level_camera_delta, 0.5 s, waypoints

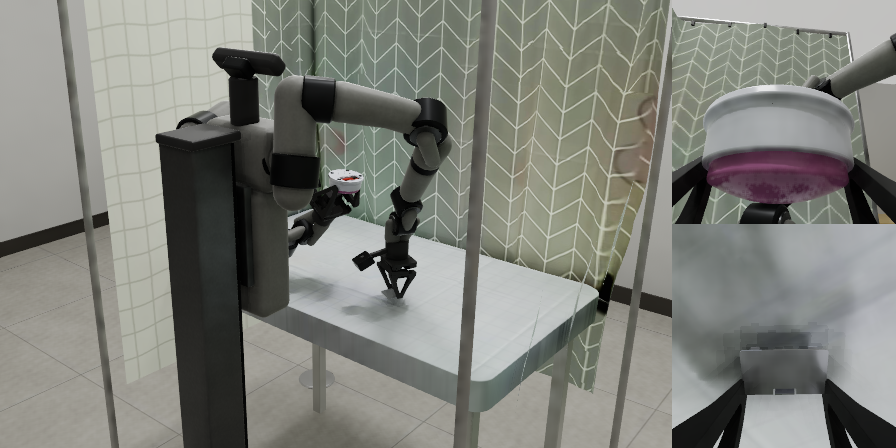R 148 794 1701, 0 100 0, -34 0 94, 49. L 25 552 1783, 47 -77 -44, -70 -1 -71, 79. Camera 824, 0 34 94, 100 0 0

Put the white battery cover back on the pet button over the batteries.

R518312474496557493496 L500500500500500500488
